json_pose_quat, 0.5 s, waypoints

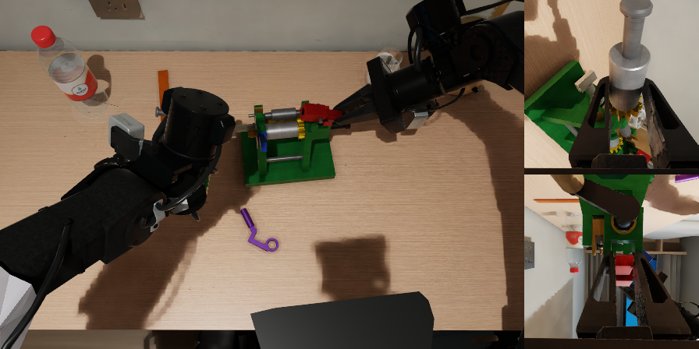R 397 -103 148, 2 80 -60, -100 2 -1, 14. L 395 113 181, 80 -7 -60, 56 -29 78, 25. Camera 100 56 683, 37 -4 -93, -12 -99 0
{"right": {"position": [0.397, -0.103, 0.148], "rotation": [0.323, -0.627, 0.638, 0.309], "gripper": 0.014}, "left": {"position": [0.395, 0.113, 0.181], "rotation": [0.291, 0.727, 0.520, 0.342], "gripper": 0.025}}

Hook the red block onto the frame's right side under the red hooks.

{"right": {"position": [0.396, -0.104, 0.132], "rotation": [0.316, -0.627, 0.643, 0.305], "gripper": 0.000}, "left": {"position": [0.396, 0.113, 0.182], "gripper": 0.000}}
